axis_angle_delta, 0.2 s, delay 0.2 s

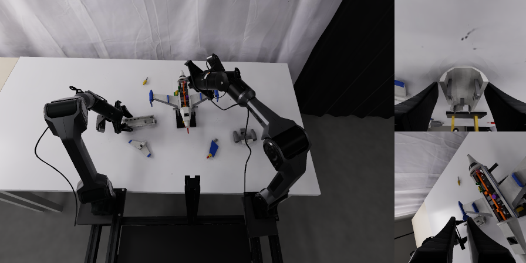R 396 -5 270, 54 56 -63, -33 -55 -77, 16. L 355 276 21, 8 -50 -86, 98 18 -1, 67. Camera -191 -29 918, 49 -1 -87, 2 -100 2

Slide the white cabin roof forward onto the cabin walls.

right position: 0.0 0.0 0.0; gripper: 1.6
left position: 0.1 0.1 0.2; rotation: 0.21 -0.87 0.46 0.5; gripper: 6.4
